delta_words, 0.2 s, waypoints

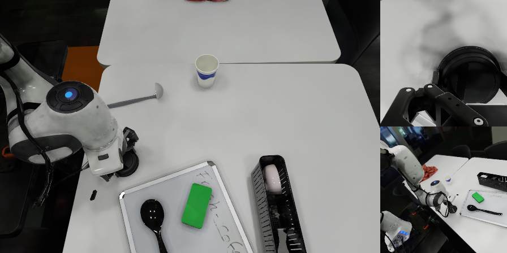R -199 674 231, 1 100 0, 49 -1 87, 78. Camera 682, -1 89 46, 100 1 0

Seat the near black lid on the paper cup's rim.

R right 10 up 59 away 15 tipleft 1 close 40
